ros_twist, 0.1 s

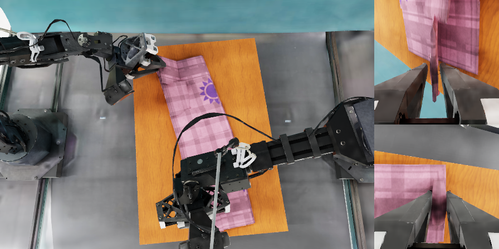R -202 11 120, -46 -3 -89, -23 97 9, 11. L 186 98 143, 12 -71 -69, -16 68 -72, 10. Camera -159 15 811, 27 2 -96, 1 -100 -2

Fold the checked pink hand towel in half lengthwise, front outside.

right_twist: {linear: {x: 0.000, y: 0.000, z: 0.000}, angular: {x: 0.00, y: 0.00, z: 0.00}}
right_gripper: {position: 0.000}
left_twist: {linear: {x: -0.001, y: 0.003, z: -0.005}, angular: {x: 0.00, y: 0.00, z: 0.00}}
left_gripper: {position: 0.000}
